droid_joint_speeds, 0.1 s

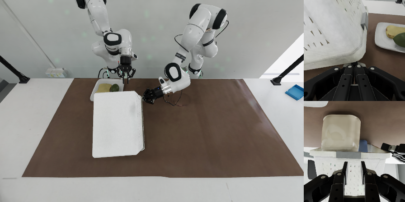R joints 26 -41 2 -165 -82 158 -84, 406 -206 200, 83 1 -56, -4 100 -4, 26. L joints -41 15 -1 -119 -111 142 133, 501 -107 122, 20 -90 -38, -98 -21 0, 1. Camera 992 -38 790, -59 1 -81, 1 100 1

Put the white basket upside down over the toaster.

[0.00, 0.00, 0.00, 0.00, 0.00, 0.00, 0.00, 0.70, 0.02, 0.18, 0.00, -0.07, -0.20, -0.21, 0.34, 1.00]
